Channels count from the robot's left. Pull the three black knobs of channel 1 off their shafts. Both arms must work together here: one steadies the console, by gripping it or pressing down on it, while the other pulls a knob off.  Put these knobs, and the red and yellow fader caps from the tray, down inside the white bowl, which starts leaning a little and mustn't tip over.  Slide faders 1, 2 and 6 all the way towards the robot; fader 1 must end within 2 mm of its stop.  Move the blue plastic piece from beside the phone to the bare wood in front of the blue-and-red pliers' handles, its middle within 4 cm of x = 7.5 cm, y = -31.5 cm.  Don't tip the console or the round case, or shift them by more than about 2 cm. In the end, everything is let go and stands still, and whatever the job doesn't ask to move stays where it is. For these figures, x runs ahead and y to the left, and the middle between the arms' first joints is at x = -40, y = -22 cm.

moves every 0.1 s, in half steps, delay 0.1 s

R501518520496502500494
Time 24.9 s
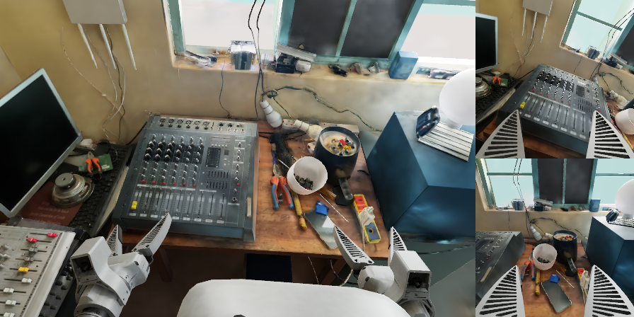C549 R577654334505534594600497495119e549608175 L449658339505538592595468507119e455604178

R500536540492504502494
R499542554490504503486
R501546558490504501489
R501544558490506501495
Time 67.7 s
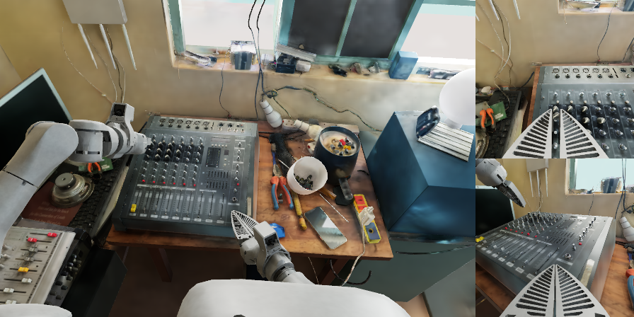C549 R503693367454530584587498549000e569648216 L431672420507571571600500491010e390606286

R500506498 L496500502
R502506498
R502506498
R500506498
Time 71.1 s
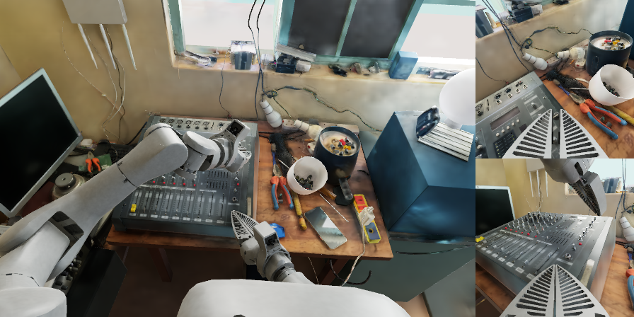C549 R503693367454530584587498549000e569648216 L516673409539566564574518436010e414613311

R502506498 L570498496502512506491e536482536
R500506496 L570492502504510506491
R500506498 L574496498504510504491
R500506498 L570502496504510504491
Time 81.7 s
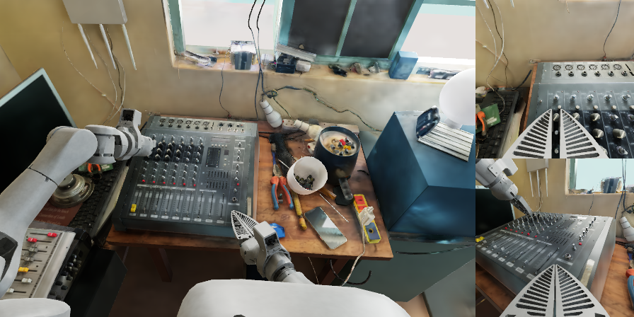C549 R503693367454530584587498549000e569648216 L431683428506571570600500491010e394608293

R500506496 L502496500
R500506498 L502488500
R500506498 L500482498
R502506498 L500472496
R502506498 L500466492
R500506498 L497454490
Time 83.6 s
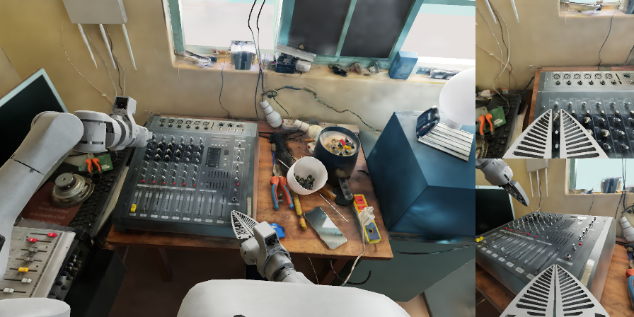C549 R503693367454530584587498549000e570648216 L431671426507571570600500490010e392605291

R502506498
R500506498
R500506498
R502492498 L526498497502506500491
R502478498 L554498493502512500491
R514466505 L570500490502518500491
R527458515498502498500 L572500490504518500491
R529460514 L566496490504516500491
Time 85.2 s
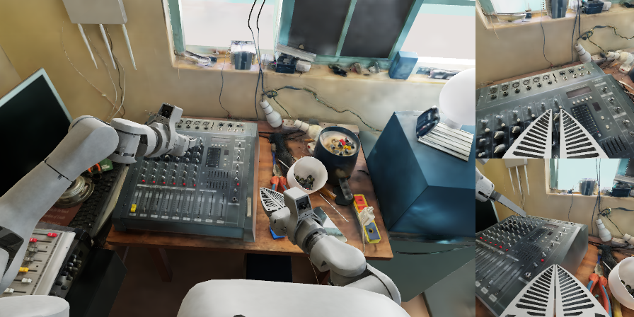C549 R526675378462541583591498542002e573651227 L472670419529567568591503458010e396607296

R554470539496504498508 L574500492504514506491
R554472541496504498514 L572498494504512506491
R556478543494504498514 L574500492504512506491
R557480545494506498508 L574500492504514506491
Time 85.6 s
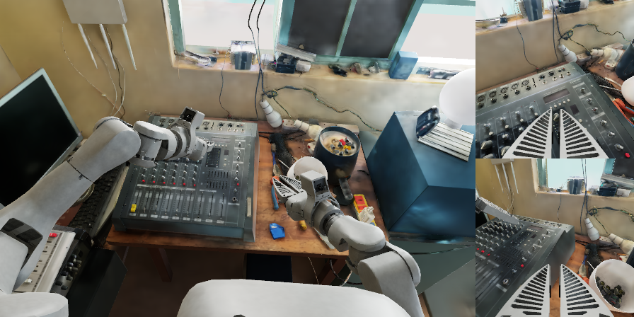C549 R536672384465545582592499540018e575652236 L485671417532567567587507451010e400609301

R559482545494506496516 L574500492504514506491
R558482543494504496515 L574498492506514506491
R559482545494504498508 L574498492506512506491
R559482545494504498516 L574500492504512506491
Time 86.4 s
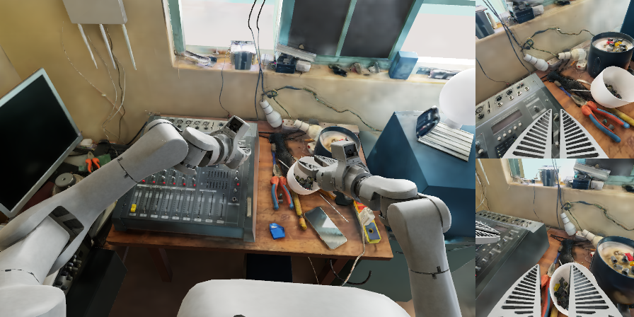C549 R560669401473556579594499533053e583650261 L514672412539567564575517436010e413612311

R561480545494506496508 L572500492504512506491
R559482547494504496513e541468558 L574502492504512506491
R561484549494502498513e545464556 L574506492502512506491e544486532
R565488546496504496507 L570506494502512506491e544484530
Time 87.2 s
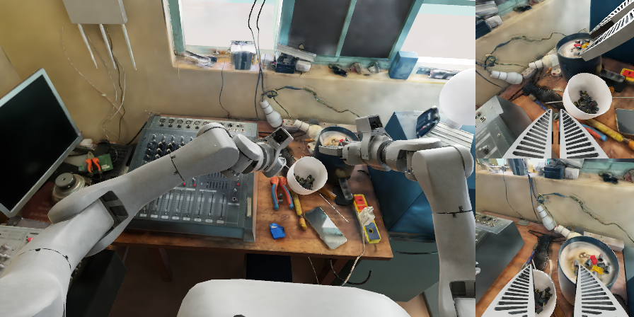C549 R584670418478567571595500530074e595636285 L543677407542568560563526427010e434610322

R559494561496502496500 L572518492502504504491
R555496559496500496500e529444550 L570518492502504504491
R555492557498500496500e525442549 L572520494502504504491
R557488555498502496500 L572524496504504504491
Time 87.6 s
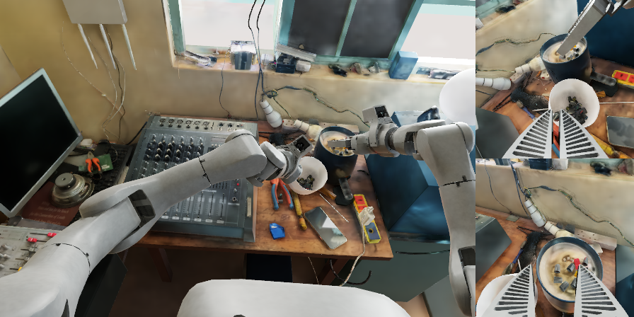C549 R593673427479571567596500530074e599628293 L555682406541569559560528425010e445611324

R547488549498500498500 L566522496504504504491
R532484538 L554534507
R522484527502500498500 L547546517
R511492515 L531536516
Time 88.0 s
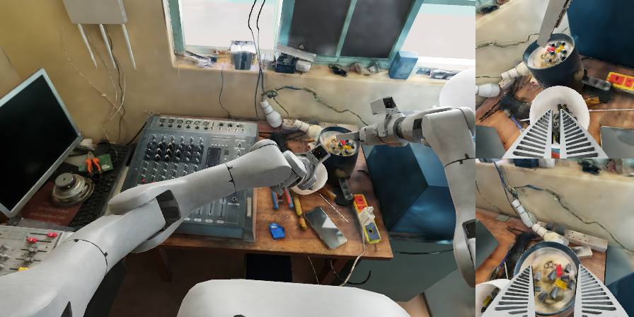C549 R601674434481573565596499529074e600620301 L567691406540569560558531425010e458610324

R505490512 L521536521
R498492508 L516550533
R498494506 L514552535
R498494506 L514544533
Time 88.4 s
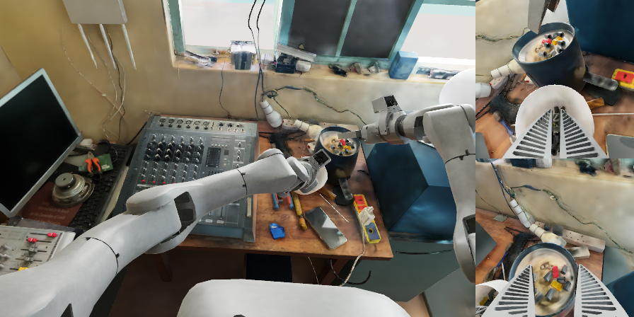C549 R602673435481573565596499529074e600619302 L570701412540569559559530425010e467608324

R498494506 L513536525
R498496504 L511528521
L509518516
L509512512
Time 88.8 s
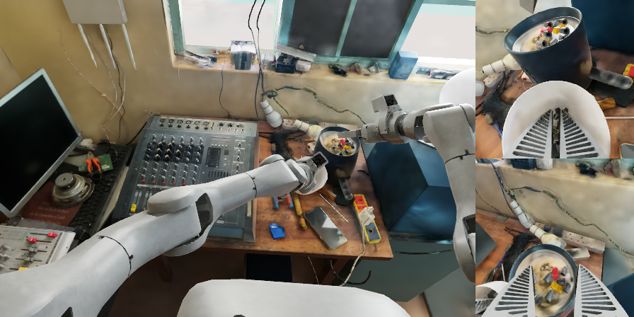C549 R602673435481573566596499529074e600619302 L571707416540569560559530425010e475606322

L506506506500502502514
L506500502500502502505
L504496502502502500509
hold
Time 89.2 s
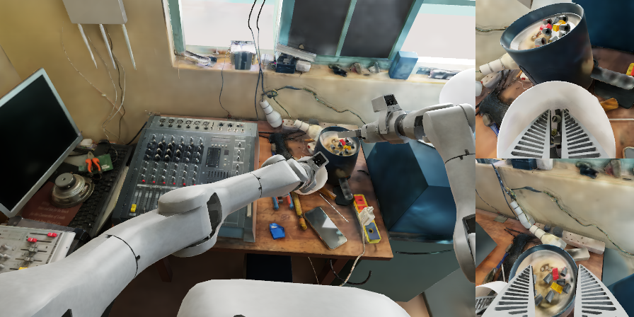C549 R602672435481573566596499529074e600619302 L572708417541570559559530425017e478604321

L500490496
L497484488
L491466474
L486452465
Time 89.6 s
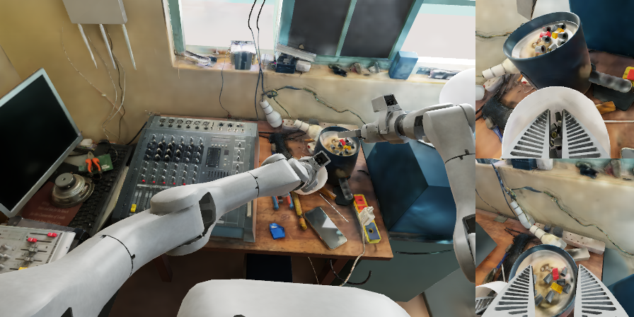C549 R602672435481573566596499529074e600619302 L572703415541569560558531425019e473606323

L489470477
L489476479
L489470475
L493468474
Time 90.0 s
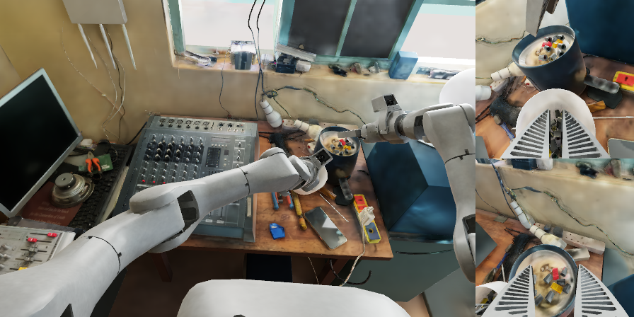C549 R602672435481573566596499529074e600619302 L571696411541569560558531425019e465608324

L491476478
L495484484
L495488486
Re508494500 L495488488
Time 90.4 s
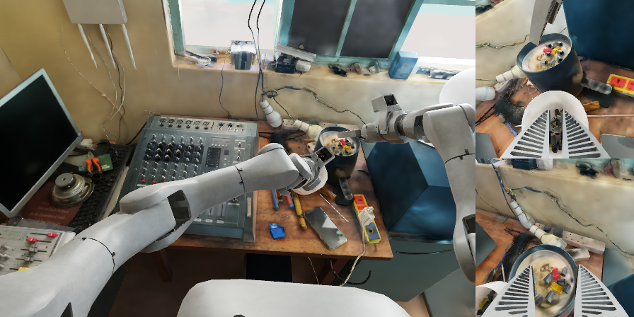C549 R602672435481573566596499529074e600618302 L569690407541569560558531425019e461609325

Re510494499 L497490488
R508496502 L497494490
L497494490
L498494492
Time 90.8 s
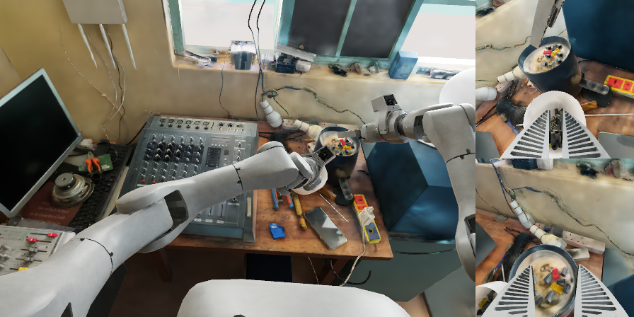C549 R602672435481573566596498530074e600618302 L569688405541569560558531425019e459609325

L498494492
L498494492
L498498494
L498502496
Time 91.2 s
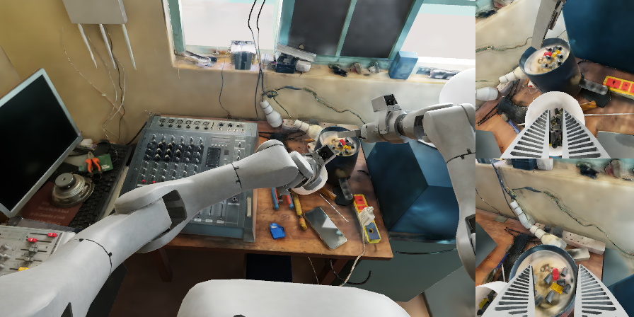C549 R602672435481573566596498530075e601618302 L569687405541569560558531425019e458609325

L498502496
L500502496
hold
hold
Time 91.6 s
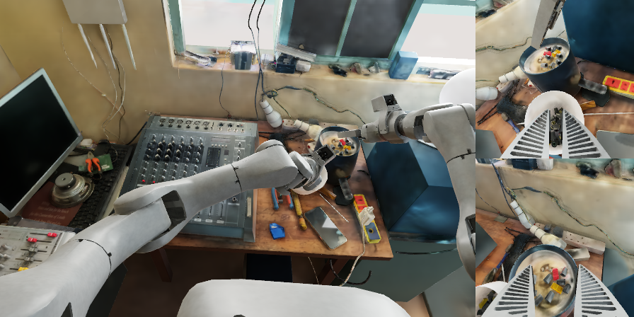C549 R602672435481573566596498530075e600618302 L568687404541569560558531425019e457610324

hold
R497506510500500500485 L482478495498494496500
R493510520500500500485 L465454492497490490500
R489510527500500500469 L455450488497488488500
R492510529500500500477 L451454487495488488500
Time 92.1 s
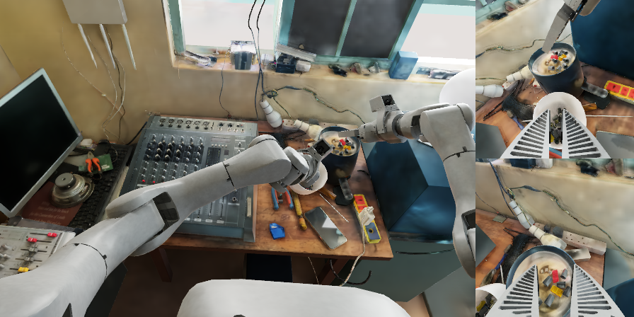C549 R601674438481573566596499529051e599617304 L564679404541568561563527427019e453612323

R491508527500500500491 L455460486495490488500
R491508523500500500486 L449470483497490490509
R489510521500498500485 L439480477498490492509e445524477
R491510519500498500493 L440484473498490494505e445518477
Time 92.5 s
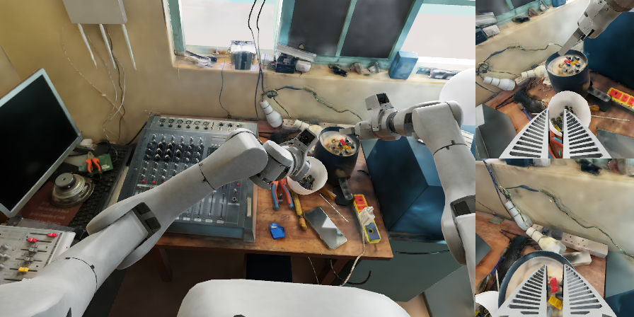C549 R600677443481573565596499529017e594614309 L553670400542566562572518433026e442619318

R495510512 L433482482500490494510
R494512506 L435484478500490492510
R496516502 L433490476500490494505
R496516500 L434490474500490494510
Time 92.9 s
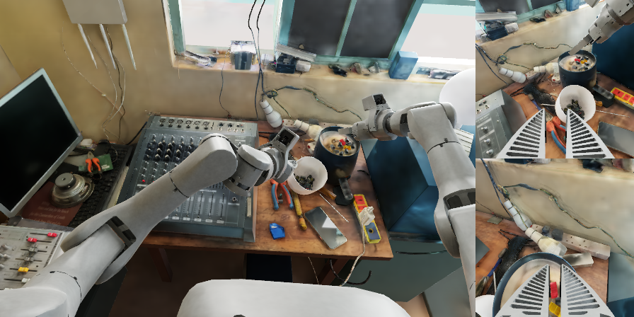C549 R600679445481573566596499529017e592613310 L541665397541564566577515438035e432623313

R496516500 L434488474500490494510
R496518500 L434490472500492494506e440504463
R498520498 L434490472500492494511e436496464
R498518498 L427482482502488494510
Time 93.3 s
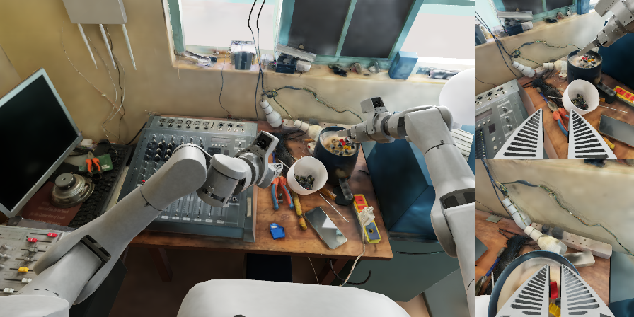C549 R600682445481573566596499529017e591613311 L526661391539561569582510444048e420626303

R498518498 L433484478500488492505
R496516498 L436486474500490492510
R496512498 L434488474500490494510e439486453
R498510498 L438490473500490494506e441478455
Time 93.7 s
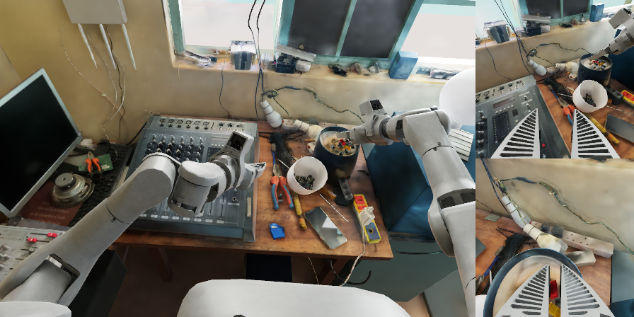C549 R600684445481573566596499529017e590614311 L515657388538559571586506450058e411626296

R498508498 L459494488500494496500
R498504496 L467498486498496496509
R498504496 L465490486500494496509
R498504494 L467492486500494496505
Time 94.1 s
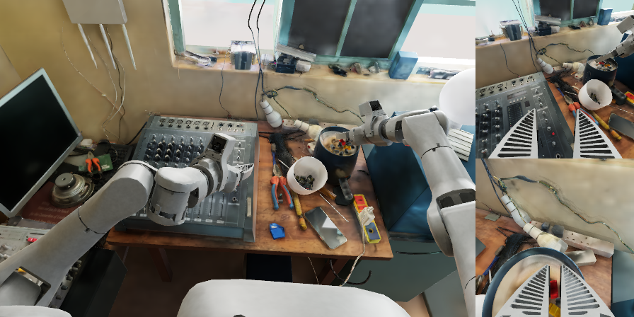C549 R599685445481573566596499529017e590614311 L505655385536558573589503454067e402623289

R500504494 L475496487
R502504494 L479498489500498498500
R504504494 L488498493
R503504490 L494500494500498498500
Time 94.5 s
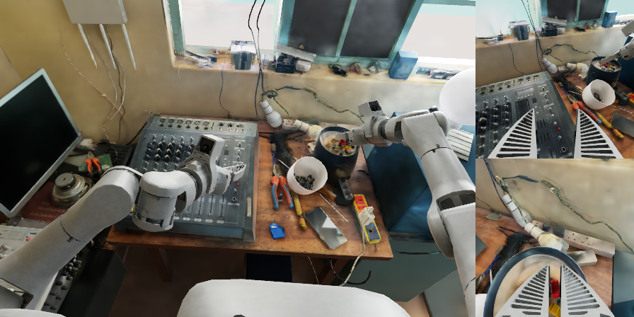C549 R599685445481573566595498530017e590615310 L500654383535557574590502456069e398622284

R505502488 L496498496
R505502488 L496496498e488482499
R505502488 Le488480503
R503502488
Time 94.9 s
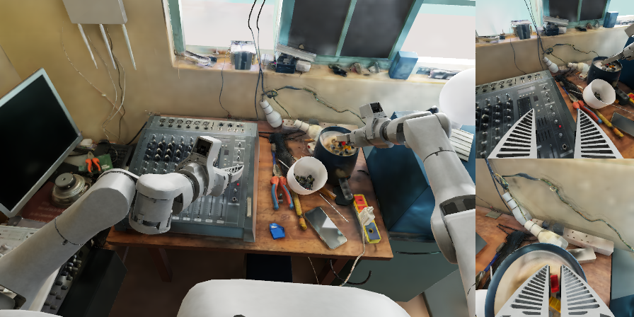C549 R600685443481573566595498530017e592616308 L498654382534557574590502457069e397620283

R503502486 L504498500
R501502490 L506498500
R502504494 L504498500
R500504496
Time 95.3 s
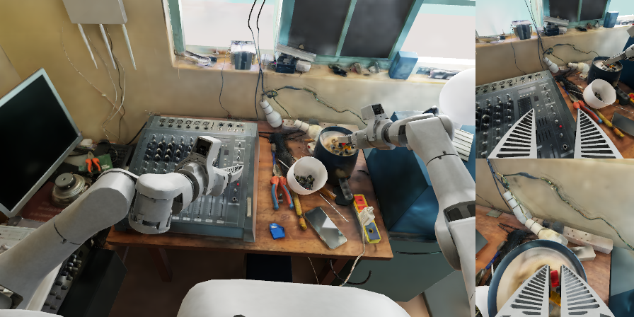C549 R600686441481573566595498530017e594618307 L499653382535557574590501457069e396619283

Le492486504
Le492484504
hold
hold
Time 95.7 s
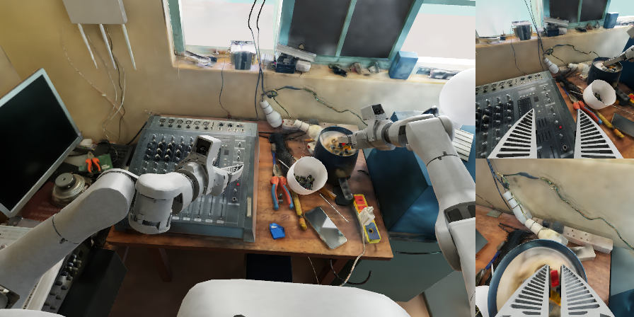C549 R600686441481573566595498530017e594618306 L499653382534557575590501457069e395618284

hold
hold
R500502500500500500482
R500502500500500500482
R498502500500500500491
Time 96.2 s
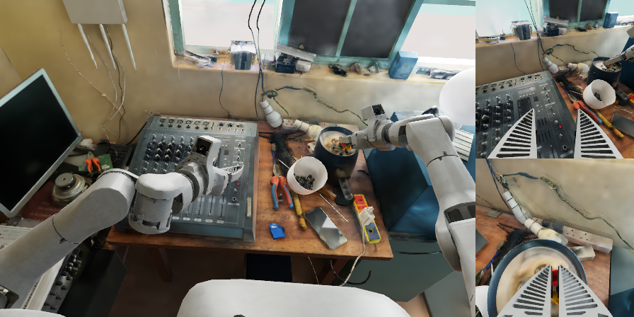C549 R601686441481573566596498530010e594618306 L499653382535557574590501457069e395617284

R498500500500500500491
R500500500500500500491
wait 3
R500498500
R500486500
R500476500
R500450504
R500428506
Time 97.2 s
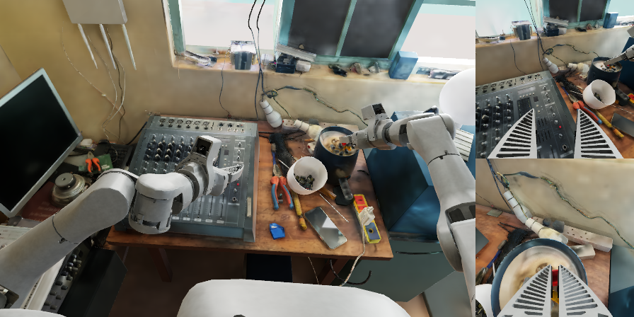C549 R600683440481574565596499529010e595617306 L499653382535557574590501457069e395617284

R501434510
R500450508
R498470506
R498480506
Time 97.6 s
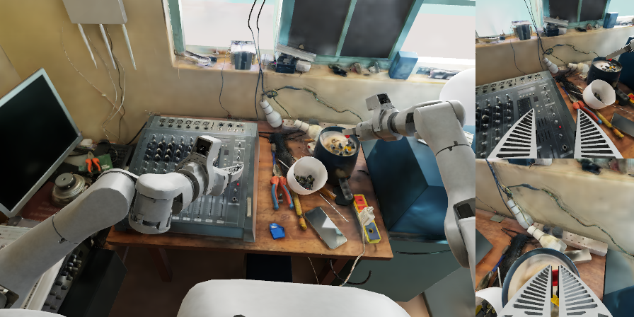C549 R601675440482574565596498529010e596615307 L499653382535557574590501457069e395617284

R498486506
R500488506
R500488506
R498488506
R498490506
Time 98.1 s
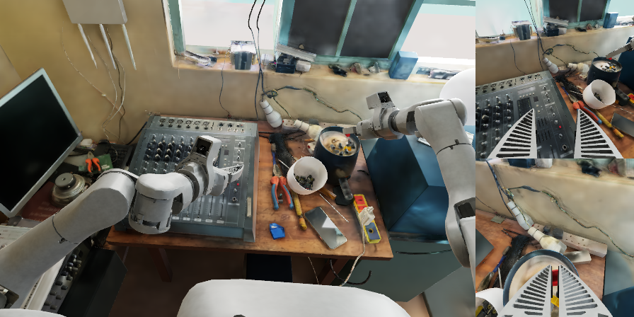C549 R601674440481574565596498529010e597615307 L499653382535557574590501457069e395617284

R500494504
R500496502
hold
hold
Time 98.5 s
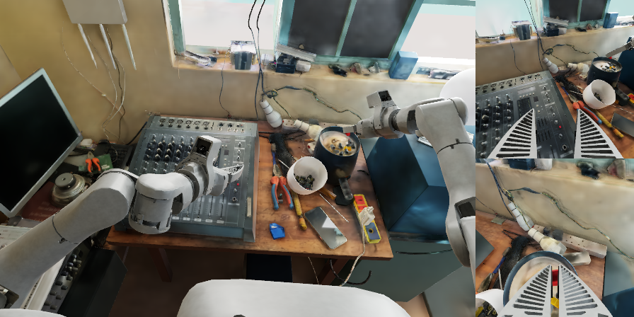C549 R601673441481573565596498529010e597615307 L499653382535557574590501457069e395617284

hold
R483498483500502500491
R466500462498504500491
R457518440494504498491
R452522435492504498491
R452522439492504498491
